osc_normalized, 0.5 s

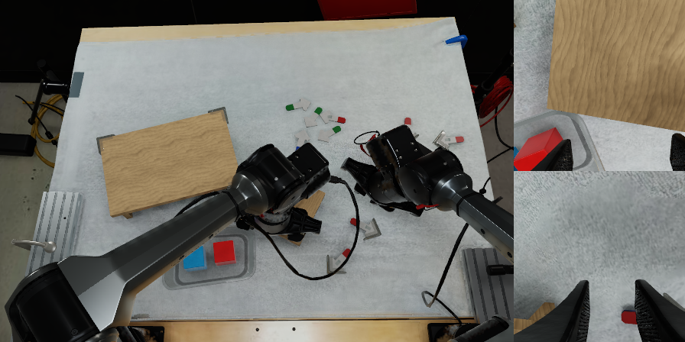R 269 -145 59, 18 16 -97, -52 -83 -23, 29. L 198 37 94, 0 0 -100, -25 -97 0, 60. Camera 18 48 837, 36 2 -93, -1 -100 -2

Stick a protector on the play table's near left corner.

[0.270, -0.085, 0.025, 0.096, -0.143, 0.191, 0.42, -0.170, -0.309, -0.038, 0.007, -0.004, -0.340, -0.21]
